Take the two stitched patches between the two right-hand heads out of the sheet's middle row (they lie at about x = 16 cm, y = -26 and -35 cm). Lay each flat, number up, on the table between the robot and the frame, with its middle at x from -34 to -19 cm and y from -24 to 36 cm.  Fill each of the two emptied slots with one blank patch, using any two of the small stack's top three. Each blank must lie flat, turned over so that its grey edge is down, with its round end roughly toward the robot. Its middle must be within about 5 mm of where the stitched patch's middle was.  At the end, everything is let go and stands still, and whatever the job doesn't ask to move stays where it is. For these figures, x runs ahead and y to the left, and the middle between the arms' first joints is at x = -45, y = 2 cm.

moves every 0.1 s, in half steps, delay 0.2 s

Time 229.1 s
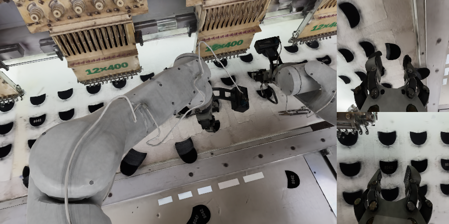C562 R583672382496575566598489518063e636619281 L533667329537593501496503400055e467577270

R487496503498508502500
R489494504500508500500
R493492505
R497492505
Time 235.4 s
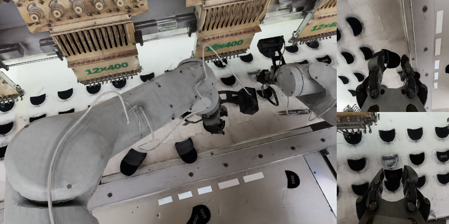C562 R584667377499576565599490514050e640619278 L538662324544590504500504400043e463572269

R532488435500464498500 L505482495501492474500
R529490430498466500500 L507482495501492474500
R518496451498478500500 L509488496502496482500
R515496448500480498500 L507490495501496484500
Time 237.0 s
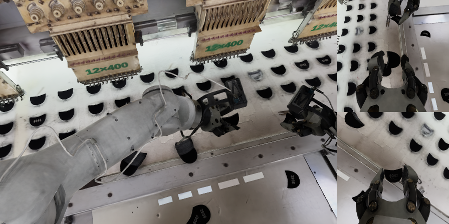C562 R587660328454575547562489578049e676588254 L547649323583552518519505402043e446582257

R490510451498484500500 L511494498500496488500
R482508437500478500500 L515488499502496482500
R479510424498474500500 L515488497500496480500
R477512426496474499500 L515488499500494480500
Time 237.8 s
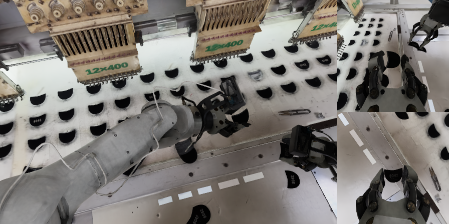C562 R579662303441575529532489594049e678577253 L552643323592530526526502404043e446591254

R477514444498478500500 L521490498502496482500
R474518446498486502500 L518492500501496484500
R473524441498490502500 L522488503502496482500
R474524437496492499500 L523488499502496482500
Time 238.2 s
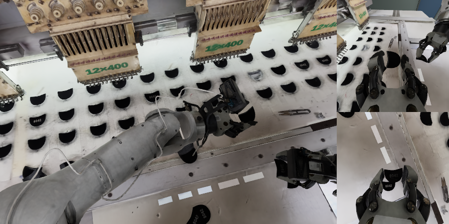C562 R574664291437576518515489598049e678579252 L556641323594517530530500405043e447595253

R485514462 L513496499500498490500e507524493
R487516473 L515496499500498488500e510526492
R489522475 L518490502501496484500
R490524469 L520492500501496486500
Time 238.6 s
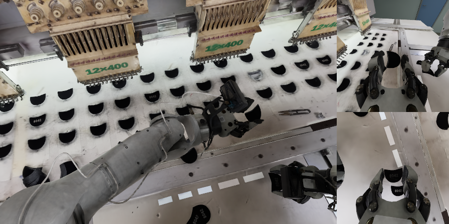C562 R570668283437576515510489599049e677585252 L559638323594507532532497405043e449599252

R493520474 L516494501500496490500
R495512483 L510498500499498494500
R498512491 L511496498500498492500
R499512494 L512494500502498490500
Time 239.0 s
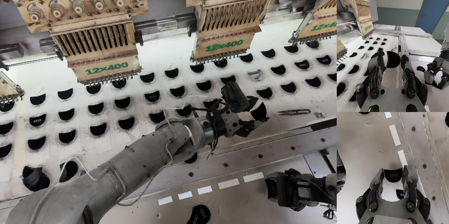C562 R568671279437576515510489599049e677589250 L562637324594499535535495406043e451603252

R502514492 L515494499502498490500
R499514494 L514496501500498490500
R499514494 L514496501500498492500
R499512494 L512496500500498492500
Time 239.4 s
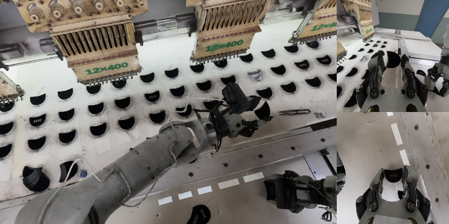C562 R568673278437576515510489599049e677591250 L565635324593492536536494407043e453605252

R501510494498500500514 L508496500501498494500
R501508496498500500513
R501506496498500500509
R501504496
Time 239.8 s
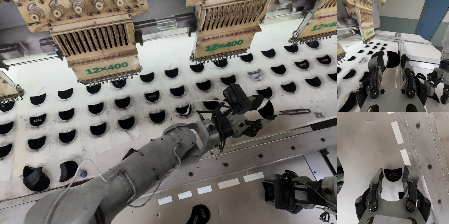C562 R567674278437576515510489599057e676592250 L566634324592488537537492407043e455607252

R501504496
R501504496
R501502496
hold
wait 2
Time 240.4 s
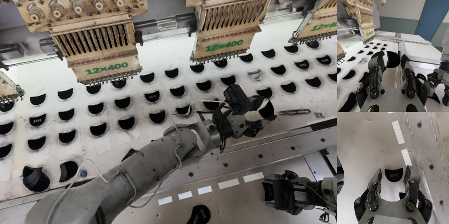C562 R567675277437576514510490599061e676592250 L567634324592488537537492407043e455607252

hold
R503484505
R507466507
R509456518494504509500
R509456524488510520500
R514466531483514523500
R516472532479514522500
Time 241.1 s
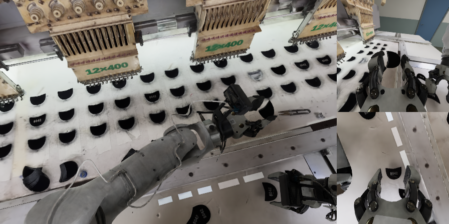C562 R568668278433573512513496599061e677585251 L567634324592488537537492407042e455607252

R517474536479516524500
R516474540479516524500
R518476542479516524500
R517476544479516524500
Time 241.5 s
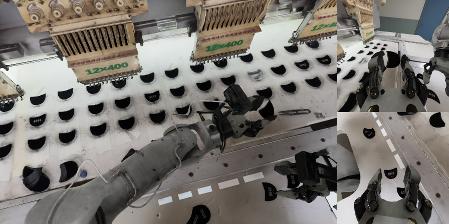C562 R570662283421561508522516596061e678575253 L567634324592488537537492407042e455607252

R517478546479516524500
R515478548478516526500
R512478550478516526500
R512478550478518526500
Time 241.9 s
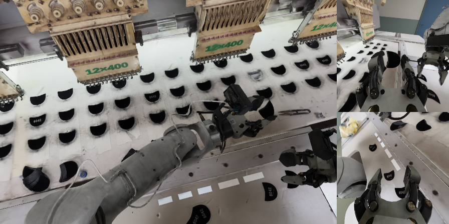C562 R573657291412547508527537589061e678574253 L567634324592488537537492407042e455607252

R512476551478518526500
R510478551478516526500
R509480553478516526500
R507480553478516526500
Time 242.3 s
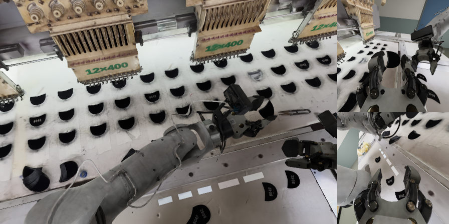C562 R575653298406533511528555578061e678578252 L567634324592488537537492407042e455607252

R506480552478516526500
R503480554478516526500
R500480551478516526500
R498480549478516526500
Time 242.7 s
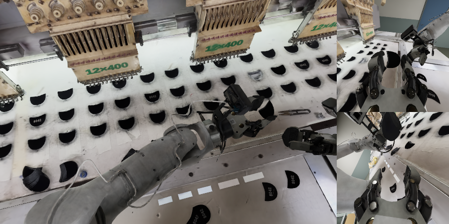C562 R577648309403515518523575562061e677587252 L567634324592488537537492407042e455607252

R497482546478516526500
R495484544478516526500
R490484541476516528500
R488484538476514528500e484548490
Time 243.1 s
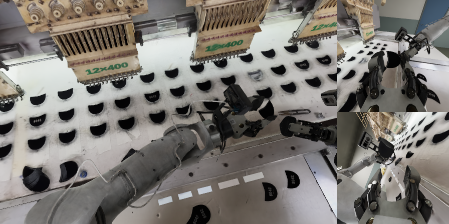C562 R576645318404500529514588545061e675596251 L567634324592488537537492407042e455607252

R484484538478514526500e482550488
R484482536478516526500
R480484528478516526500
R479486522481512523500
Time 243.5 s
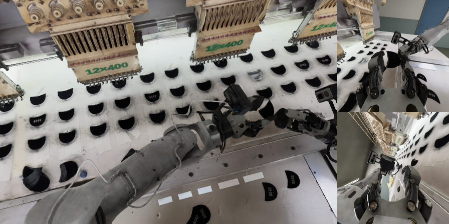C562 R574642325408490538502595530061e672603250 L567634324592488537537492407042e455607252

R481488514484508517500
R483490511492506511500e488526489
R484490509497504505500e488524489
R488492508
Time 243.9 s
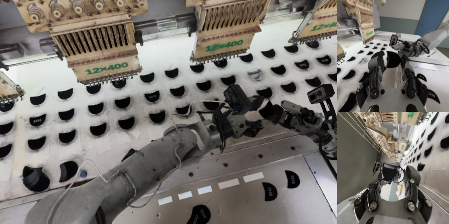C562 R570640330415482549489598516061e669610249 L567634324592488537537492407042e455607252

R490492508
R488490508500500502500
R488490508499502504500
R491490506
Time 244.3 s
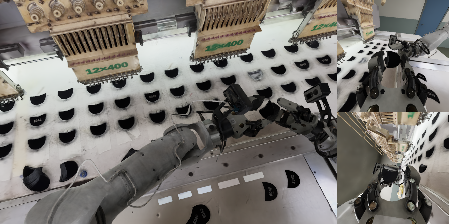C562 R568639331415482550487598515061e667613248 L567634324592488537537492407042e455607252

R495494503
R497494504e495508495
R498496502e495508495
hold
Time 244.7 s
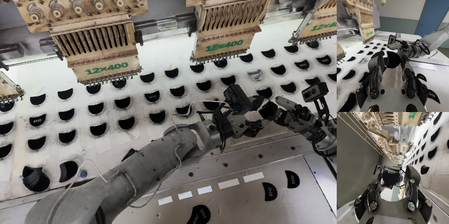C562 R566638332416481551486598514061e667614248 L567634324592488537537492407042e455607252

hold
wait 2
R495494497
R491492494
R489494492
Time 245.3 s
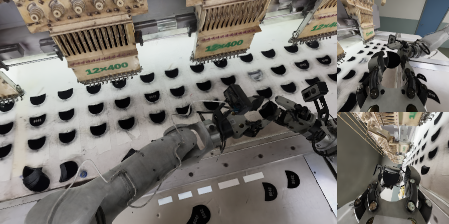C562 R566637332416480551486598515061e666615247 L567634324592488537537492407042e455607252

R493496494
R493498494
R491498496
R489498496
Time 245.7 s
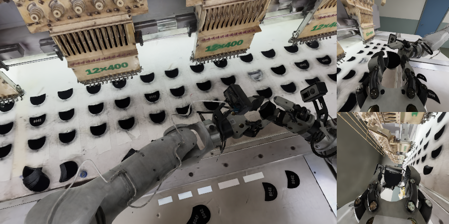C562 R564636331416480551486598515061e666615247 L567634324592488537537492407042e455607252

R491498496
R495500497498500500495
R498502500498500500495
R500502500500500500494
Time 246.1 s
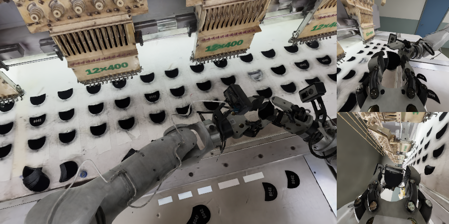C562 R562635330416480551486598515061e666615247 L567634324592488537537492407042e455607252

R500502500500500500494
R500502500500500500494
R500500500500498500494
R500500500500498500494
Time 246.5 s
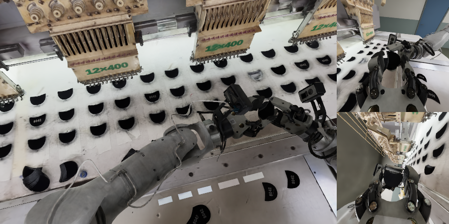C562 R562636330416480551486598514055e666615247 L567634324592488537537492407042e455607252

R500500500500500500495
R500500500500500500507
hold
hold
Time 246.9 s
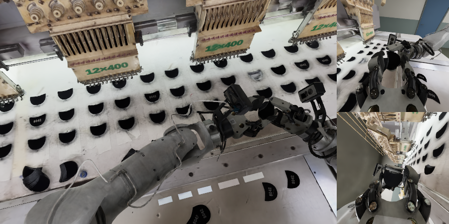C562 R562636330416480551486598514054e666615247 L567634324592488537537492407042e455607252

hold
hold
L498500500500500500514
L498500500500500500513
L500500500500500500508
